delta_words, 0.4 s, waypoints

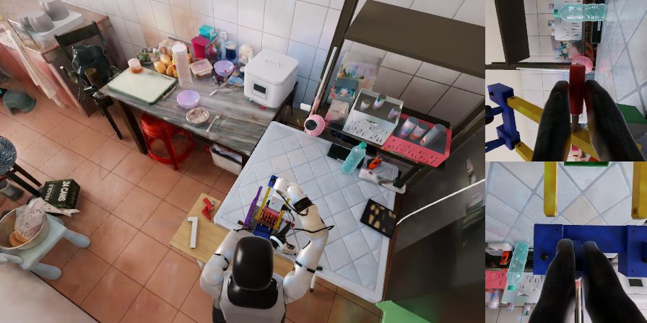R 192 930 506, 20 89 41, -89 -1 46, 6. L 229 1081 412, 68 -4 74, 1 100 5, 12. Camera 1199, 1 82 57, 100 -2 0

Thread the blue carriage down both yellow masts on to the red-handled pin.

R right 0 tipaway 0 close 6 L left 3 away 3 tipnear 3 tipleft 2 close 12
